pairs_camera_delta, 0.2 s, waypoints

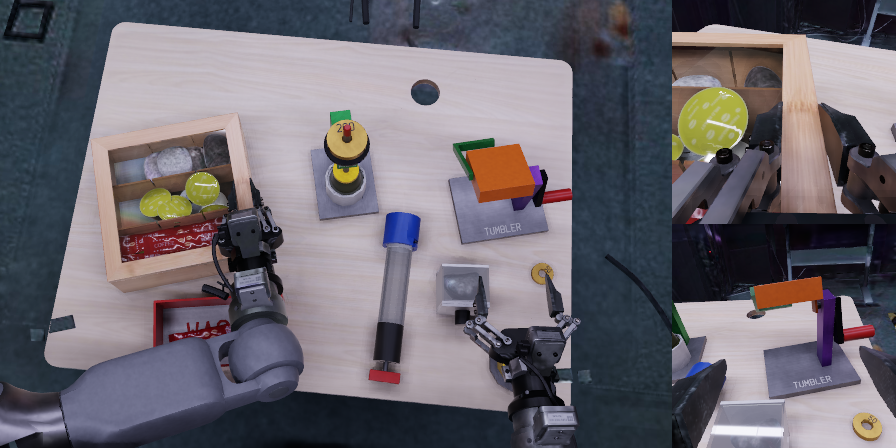R 240 74 1024, -2 -83 55, 100 -3 0, 88. L -141 -58 1140, -18 -79 58, 98 -19 5, 24. Camera 1165, 0 -29 -96

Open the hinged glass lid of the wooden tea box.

L: position x=-13 y=-12 z=-57 rotation rx=+2.7 ry=+15.2 rz=-4.5 grip=-24
